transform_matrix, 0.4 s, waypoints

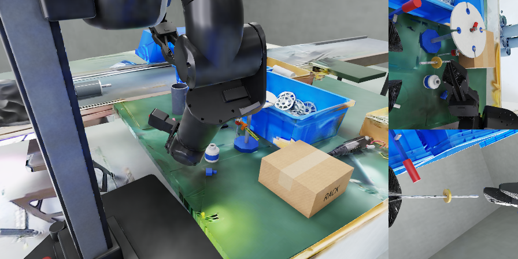R 266 -16 192, 79 57 25, 3 -43 90, 3. L 263 150 258, 2 -79 -61, -100 4 -8, 34. Camera -246 -626 523, 51 70 -50, 81 -59 0
right matrix: -0.616 0.026 0.787 0.266 0.704 -0.430 0.565 -0.016 0.353 0.903 0.247 0.192; gripper: 0.003
left matrix: -0.084 -0.996 0.020 0.263 -0.607 0.035 -0.794 0.150 0.790 -0.079 -0.608 0.258; gripper: 0.034

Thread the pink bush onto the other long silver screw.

right matrix: -0.615 0.025 0.788 0.266 0.705 -0.430 0.564 -0.016 0.353 0.902 0.247 0.192; gripper: 0.000
left matrix: -0.315 -0.949 0.001 0.254 -0.828 0.274 -0.489 0.182 0.463 -0.155 -0.872 0.180; gripper: 0.021
